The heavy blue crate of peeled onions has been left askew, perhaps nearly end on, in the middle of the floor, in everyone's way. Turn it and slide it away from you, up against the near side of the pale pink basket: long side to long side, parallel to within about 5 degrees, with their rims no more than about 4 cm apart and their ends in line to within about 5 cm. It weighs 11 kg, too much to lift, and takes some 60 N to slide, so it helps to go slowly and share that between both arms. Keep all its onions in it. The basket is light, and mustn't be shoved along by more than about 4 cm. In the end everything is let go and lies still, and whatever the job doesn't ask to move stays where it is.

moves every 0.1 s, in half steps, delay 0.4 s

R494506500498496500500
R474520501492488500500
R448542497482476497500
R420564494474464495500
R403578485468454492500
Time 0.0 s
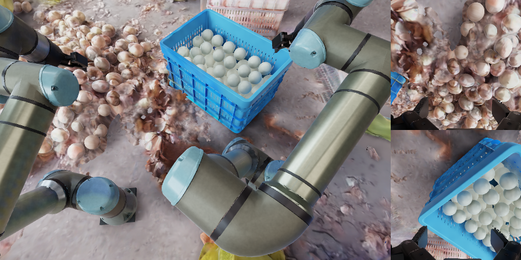C561 R575626398498588548400501494088 L393632384495589545400499492088

R389584476464448490500
R386586466463444486500
R390582458465442482500
R400576455469444480500
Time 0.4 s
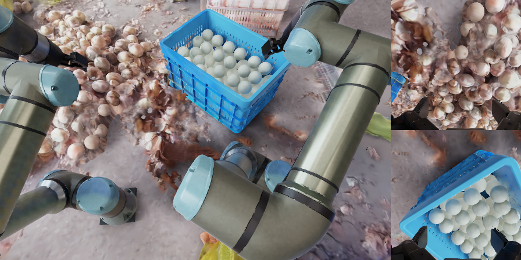C561 R565634397493593537402501478088 L393632384495589545400499492088

R416562456473450483500
R436548463479462485500
R461530474487474489500
R483512487494488494500
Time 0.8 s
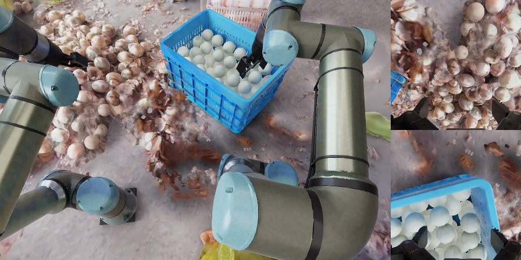C561 R547647392492598516414501450088 L393632384495589545400499492088

R496504496
hold
hold
hold
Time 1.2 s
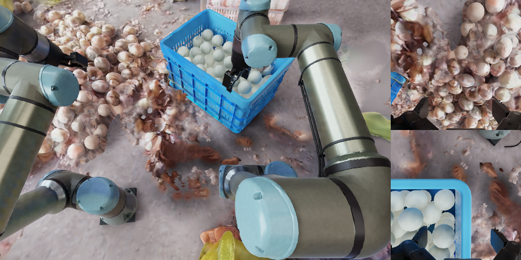C561 R534657385500600500430500428088 L393632384495589545400499492088

L504498506498498498500
L519494525496494496500
L539488552491488489500
L564486581487482485500
L583488604481474483500
L604496624479468483500
L623510639475464483500
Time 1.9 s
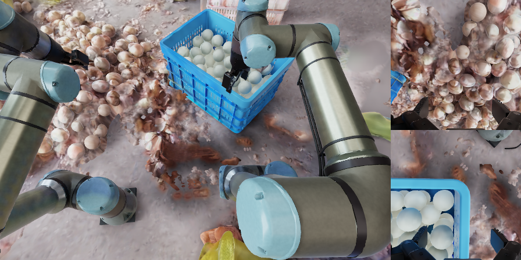C561 R534657385500600500431500428088 L395631387495590544401500489088

L639526645473462483500
L651546646471460484500
L657562638473458489500
L658578626472458493500
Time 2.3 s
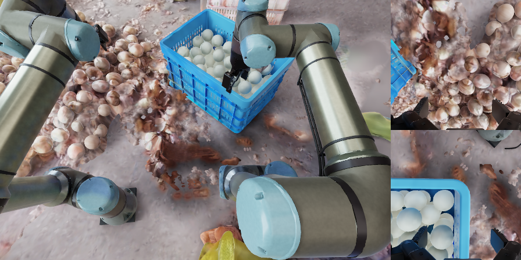C561 R534657385500600500431500428088 L410630405499594533404508473088

L652586610474462497500
L637590591478466499500
L617584570482470499500
L590568549486476501500
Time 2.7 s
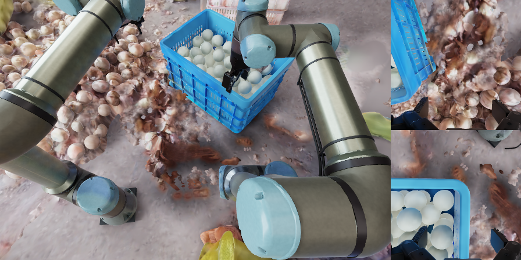C561 R534657385500600500431500428088 L437638431501599516415509448088

L557544529490486501500
L525520511496494502500
L506506502
hold
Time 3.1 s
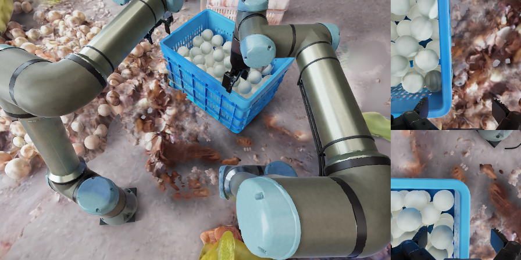C561 R534657385500600500431500428088 L460653447500600503428502431088

hold
hold
hold
R500506492500500502465 L497506490500500498465
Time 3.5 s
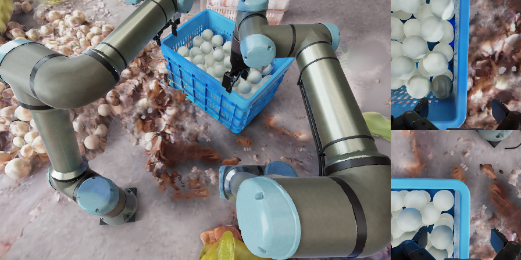C561 R534657385500600500431500428088 L465657449499600500431499427088

R501512484500500502465 L495512480500500498465
R499518476500500502467 L491516472500502498467
R501514484500500500483 L493510482500502500483
R500520492 L496516492
R500526498 L500524500
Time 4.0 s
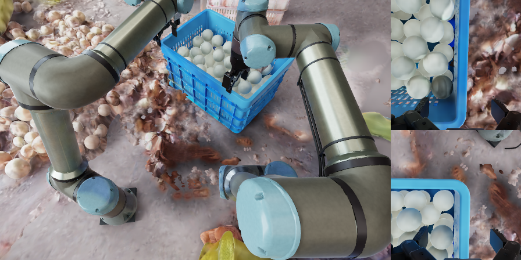C561 R534657384500600500431500428079 L465658449500600500431500427078

R500534498 L500534500
R500534498 L500536500
R500534500 L500536500
R500536500 L500536500
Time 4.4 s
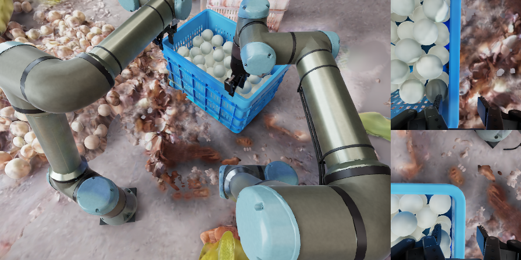C561 R534660382500600500431500428053 L464660446500600500431500428053

R500528500 L500532500
R502518500 L494520494
R504508502 L487512487
R504504500 L483502481
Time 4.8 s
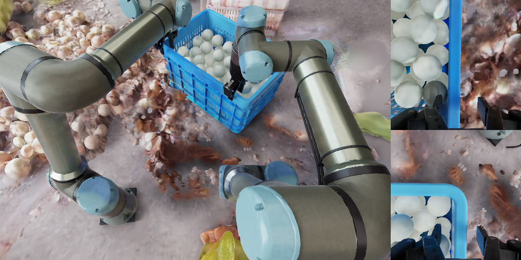C561 R534666382500600500431500428053 L464666446500600500431500428053

R504504498 L481498481
R502502494 L483496481
R500500500 L500500500
R500500500 L500500500
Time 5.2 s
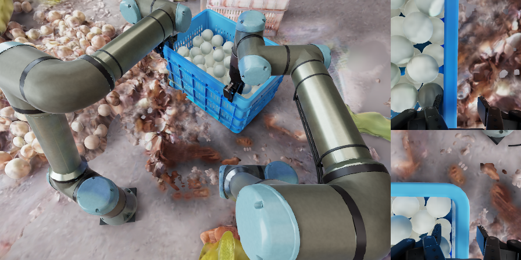C561 R535669382500600500431500428053 L463670444500600500431500428053

L507502514
L505502510
L504504506
hold
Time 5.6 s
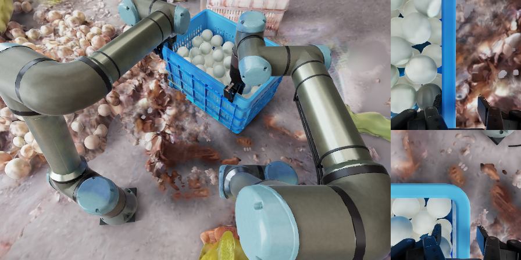C561 R535669382500600500431500428053 L463670443501600500430501428053

hold
L492502494
L487502487500498502500
L485500485
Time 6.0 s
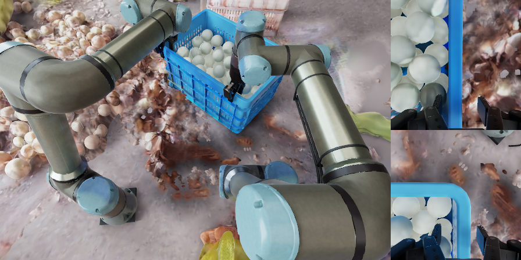C561 R535669382500600500431500428053 L464670445500600500431500428053

L485496487
L487496485
L485496483
L483496479
L481494477
L483496481
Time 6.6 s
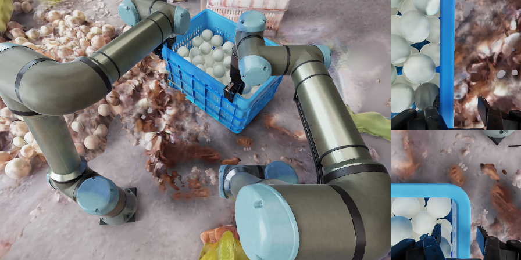C561 R535669382500600500431500428053 L462670443500600500431500427053

L500500500
L500500500
L507504512
L511502517
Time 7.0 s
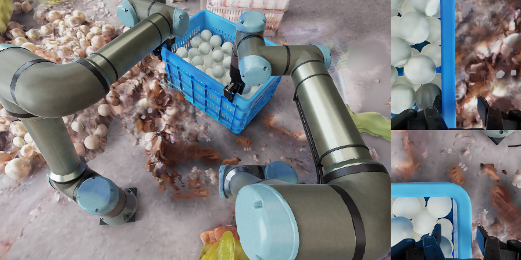C561 R535669382500600500431500428053 L462670441500600500431500428053

L508504508
L506502506
L500502500
hold
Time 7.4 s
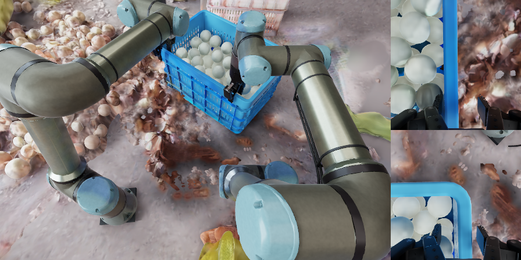C561 R535669382500600500431500428053 L462670441500600500431500427053

L494502496500498500500
L489502489500496500500
L485500485500494498500
L487496487
L491496489
L491496489
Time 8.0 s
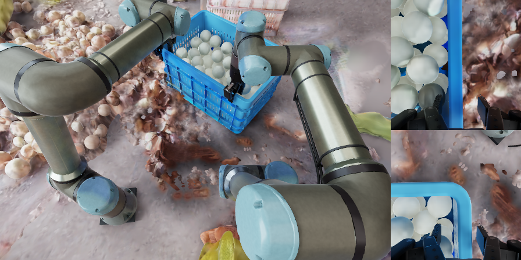C561 R535669382500600500431500428053 L462671442499600500432500427053

L489496487
L487494485
L500500500
L500500500
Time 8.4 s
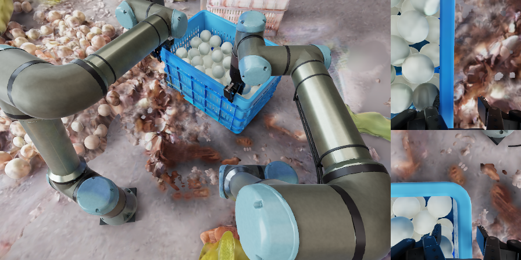C561 R535669382500600500431500428053 L461671440500600500433501426053

L509504516
L505500510
L504502508
hold
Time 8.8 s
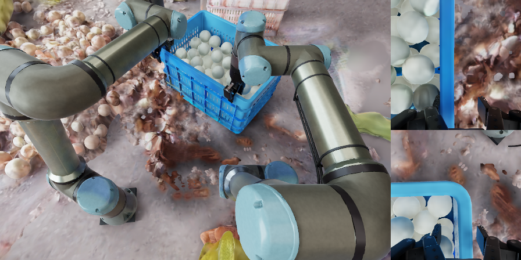C561 R535669382500600500431500428053 L461671440500600500433500426053

hold
hold
hold
L496498494
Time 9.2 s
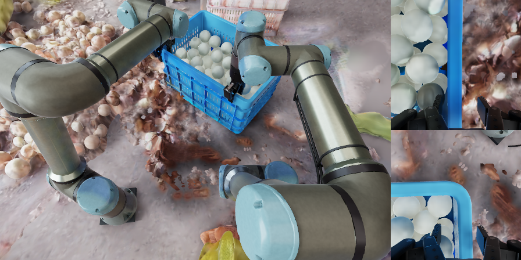C561 R535669382500600500431500428053 L462672441500600500433500425053

L491496489
L489494485500498502500
L489492489
L491494489
L493496488
L493498488
L491496485
L500500500
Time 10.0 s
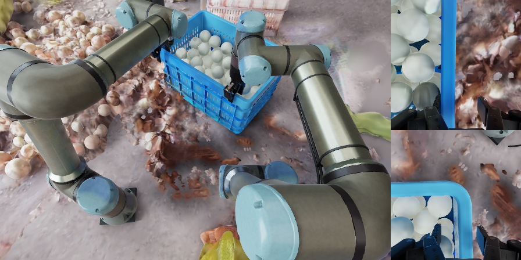C561 R535669382500600500431500428053 L460671440500600500434500425053

L500500500
L507504514
L509500515
L505502510
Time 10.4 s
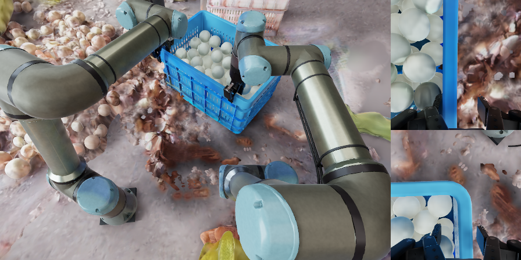C561 R535669382500600500431500428053 L460671439500600500434500425053

L504500506
hold
hold
hold
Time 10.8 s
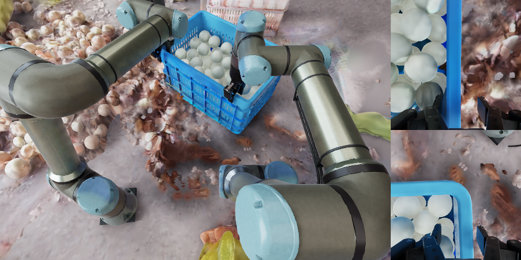C561 R535669382500600500431500428053 L461671441500600500434500425053

L495498490
L487494479500498500500
L485494477502496498500
L485492479
L485494479
L479494471
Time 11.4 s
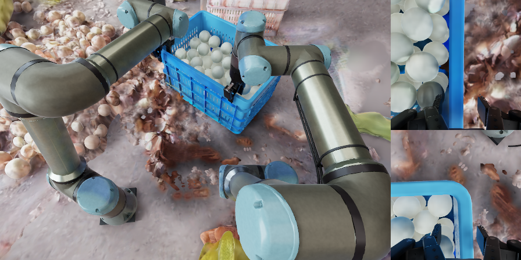C561 R535669382500600500431500428053 L461671440499600500434499425053

L500500500
L500500500
L515506529
L517502529
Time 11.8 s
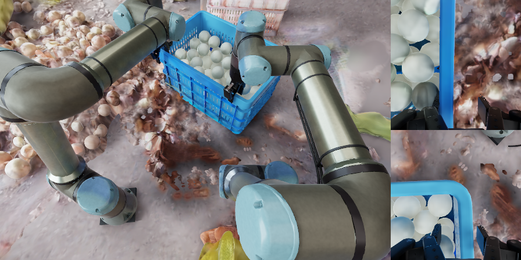C561 R535669382500600500431500428053 L460671439501600501435501424053

L506504508
L506502508
hold
hold
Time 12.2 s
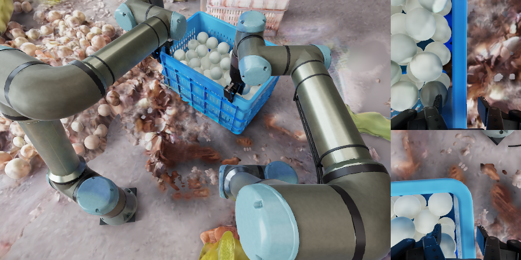C561 R535669382500600500431500428053 L460671439500600501435501424053

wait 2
R510500503500490500500 L502498496500498500500
R522500507500480500500 L502492492498494502500
R529496512500482500500 L509492490
R527492515500494500500 L513494491
R525488517 L518500491
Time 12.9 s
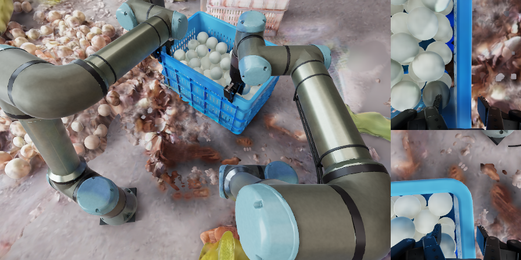C561 R535669382500600500431500427053 L461672440500600501435501424053

R533484524 L518500491
R500500500500500500500 L500500500
R500500500 L500500500
R475508481
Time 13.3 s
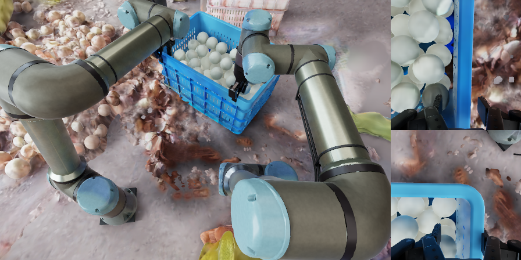C561 R538669383499600499437498422054 L463671439499600500437499422053

R473512483 L504500498
R490502493
R492504496
hold
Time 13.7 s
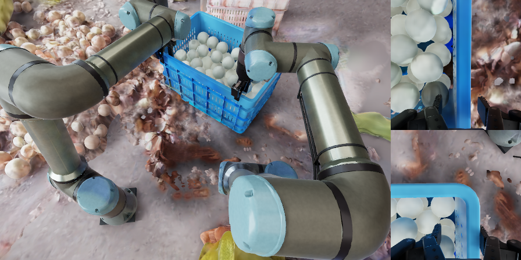C561 R540668383499600498437498422053 L463671439499600500437499422053

hold
hold
R508500508502498500500 L498498498
R517500515502496498500 L498496496500496500500
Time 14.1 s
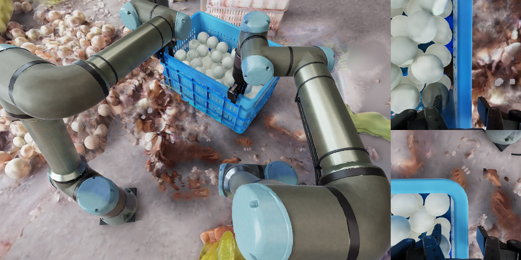C561 R537670381499600499437498422053 L464671438499600500437500422053

R527500521502494498500 L496496496
R519500513 L498496498
R519494515 L504498496
R521490515 L512500493
R527488519 L518498491
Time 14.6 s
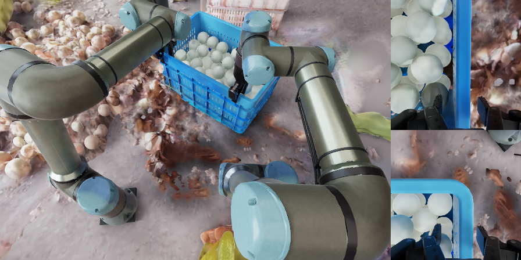C561 R539670382499600499438499421053 L464671438499600500438500421053

R533484524 L518500491
R500500500500500500500 L500500500
R500500500 L500500500
R481504489
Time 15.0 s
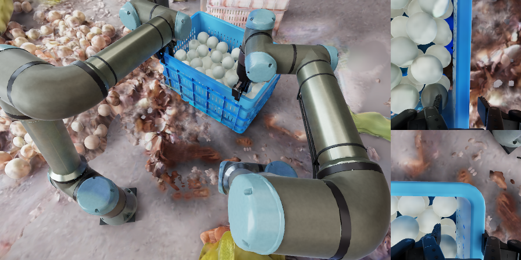C561 R541670384499600499439499420054 L465671437499600500439499421053

R492502496 L504500498
R494502496
hold
hold
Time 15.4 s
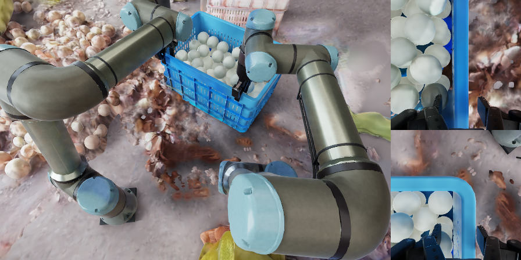C561 R541670384499600499439498420053 L466671437499600500439500421053

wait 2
R512500505502498500500 L500498500500498500500
R524500509502496498500 L500498500500496500500
R529500512 L500500500500494500500
R527496513 L506500498
R525492515 L514500495
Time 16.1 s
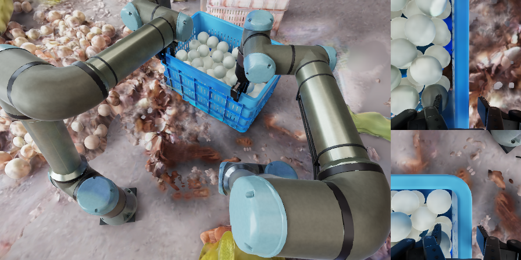C561 R540670383499600499439498420053 L466671437499600500439499421053

R527486519 L518500493
R533484524 L518500493
R500500500500500500500 L500500500
R500500500 L500500500
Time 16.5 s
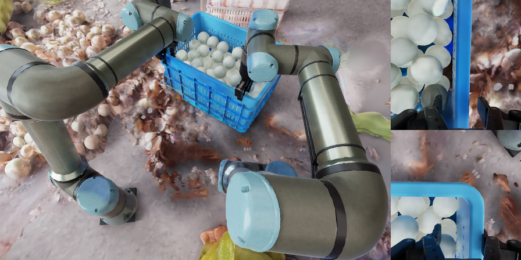C561 R544670385499600499441499419054 L467671436499600500441499419053

R479508487
R484504493
hold
hold
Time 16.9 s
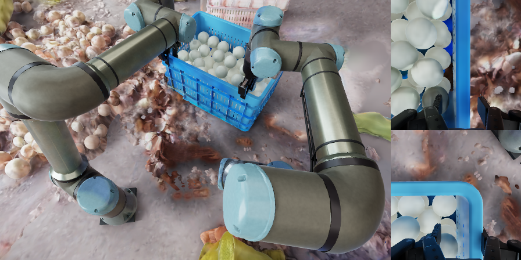C561 R546669386499600498441498419053 L469671435499600500441500419053

hold
R512500505502498500500 L500500500500498500500
R521500511504494498500 L498500500500494500500
R523500511504494498500
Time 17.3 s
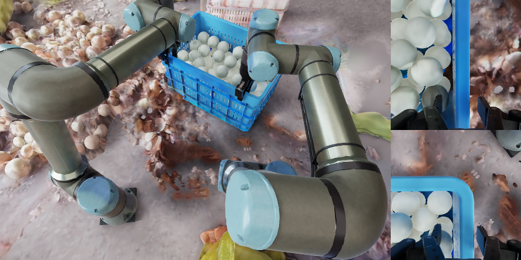C561 R544670385499600499441498419053 L469671436499600500441500419053

R519496513 L506500496
R521492513 L512500495
R525488519 L518500491
R533484526 L518500493
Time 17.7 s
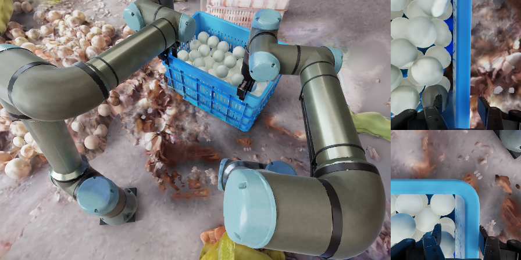C561 R546670386500600500443500418053 L469671436499600500442500418053

R500500500500500500500 L500500500
R500500500 L500500500
R475506485
R484506491 L504500498
